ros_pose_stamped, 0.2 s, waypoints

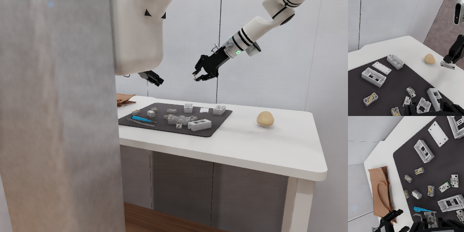R 337 -88 182, 8 77 -63, -23 -61 -76, 20. L 311 56 156, 38 -73 -57, -72 -62 30, 48. Camera -517 -386 295, 87 40 -28, 41 -91 0
right_pose: {position: {x: 0.3366, y: -0.0883, z: 0.1819}, orientation: {x: -0.896, y: 0.119, z: 0.014, w: 0.428}}
right_gripper: {position: 0.0200}
left_pose: {position: {x: 0.3114, y: 0.0559, z: 0.1561}, orientation: {x: 0.832, y: -0.308, z: 0.344, w: 0.309}}
left_gripper: {position: 0.0485}

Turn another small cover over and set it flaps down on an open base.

right_pose: {position: {x: 0.3225, y: -0.0832, z: 0.2147}, orientation: {x: -0.833, y: 0.142, z: 0.072, w: 0.529}}
right_gripper: {position: 0.0083}
left_pose: {position: {x: 0.3030, y: 0.0202, z: 0.1998}, orientation: {x: 0.754, y: -0.300, z: 0.406, w: 0.421}}
left_gripper: {position: 0.0494}
